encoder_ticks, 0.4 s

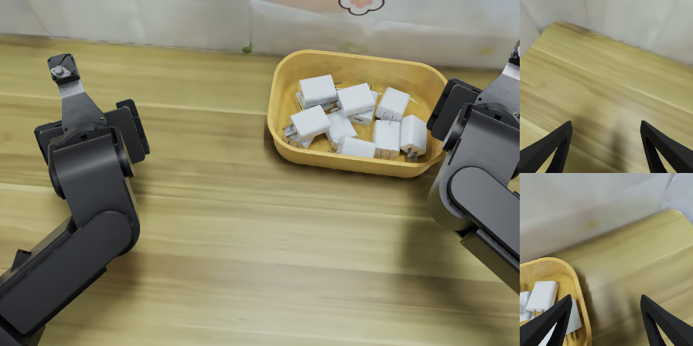R joints -39 33 57 -97 -40 -73 55, 524 -266 111, 66 -27 -70, -39 -92 -1, 70. L joints 24 -21 -43 101 -3 66 -82, 463 218 103, 64 30 -71, 42 -91 0, 68. Camera 124 -21 763, 41 4 -91, 9 -100 0
1602,2426,2697,945,1594,1221,2673,70,2320,1812,1557,3200,2014,2802,1114,68

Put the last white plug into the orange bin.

1631,2426,2668,951,1635,1230,2694,70,2320,1812,1557,3200,2014,2802,1114,69
